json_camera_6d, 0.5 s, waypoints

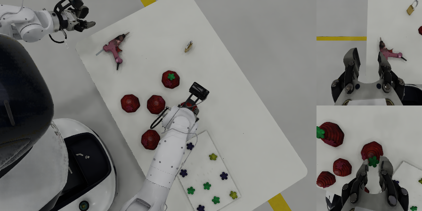R 127 22 1060, 24 -16 96, 81 58 -11, 27. L -274 -350 1044, 69 -31 65, 53 83 -17, 55. Camera 1107, 0 -20 -98
{"right": {"position": [0.127, 0.022, 1.060], "rotation": [0.538, -0.801, -0.263, 0.809, 0.579, -0.107], "gripper": 0.027}, "left": {"position": [-0.274, -0.350, 1.044], "rotation": [0.487, -0.463, -0.740, 0.535, 0.828, -0.167], "gripper": 0.055}}

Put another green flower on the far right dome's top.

{"right": {"position": [0.128, 0.011, 1.066], "rotation": [0.539, -0.799, -0.268, 0.807, 0.581, -0.110], "gripper": 0.017}, "left": {"position": [-0.274, -0.350, 1.044], "rotation": [0.487, -0.463, -0.740, 0.535, 0.828, -0.167], "gripper": 0.056}}
